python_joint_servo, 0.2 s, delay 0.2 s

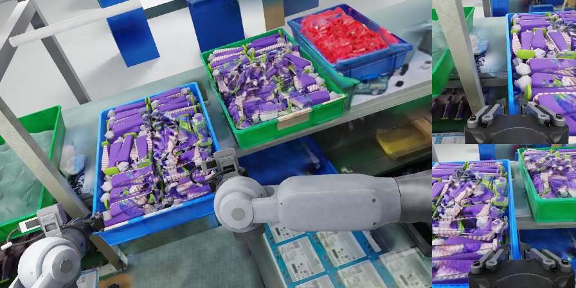R joints -123 -71 115 97 150 -12 71, 616 51 446, 82 8 -56, 10 -100 1, 20. L joints 63 29 -42 -110 -137 28 -35, 583 400 442, 82 9 -57, 10 -99 -1, 21. Camera 1 7 1096, 75 6 -66, -12 -97 -22
right.servo_j([-2.152, -1.237, 2.012, 1.691, 2.610, -0.201, 1.245])
right.gripper.move(0.020)
left.servo_j([1.104, 0.499, -0.725, -1.911, -2.398, 0.491, -0.610])
left.gripper.move(0.021)

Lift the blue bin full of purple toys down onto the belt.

right.servo_j([-2.128, -1.239, 2.028, 1.665, 2.640, -0.233, 1.252])
right.gripper.move(0.021)
left.servo_j([1.091, 0.528, -0.746, -1.881, -2.433, 0.527, -0.604])
